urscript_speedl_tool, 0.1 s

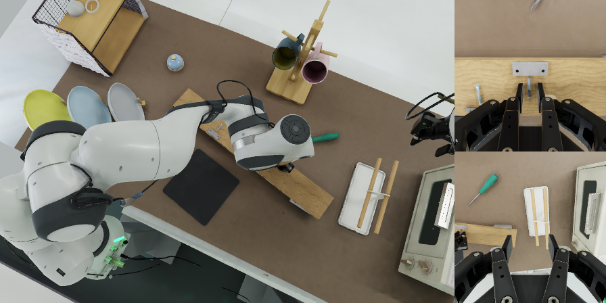R 466 613 170, 2 100 -6, 87 -5 -50, 55. L 149 904 194, 0 100 0, 78 0 -62, 23. Camera 979, 0 97 25, 100 0 0

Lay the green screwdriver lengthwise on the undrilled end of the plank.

speedl(in_tool([0.040, -0.102, 0.095, 0.01, 0.01, 0.30]), a=5) # right
rq_move(94) # right
speedl(in_tool([-0.011, -0.009, -0.051, 0.00, 0.00, 0.00]), a=5) # left
rq_move(191) # left
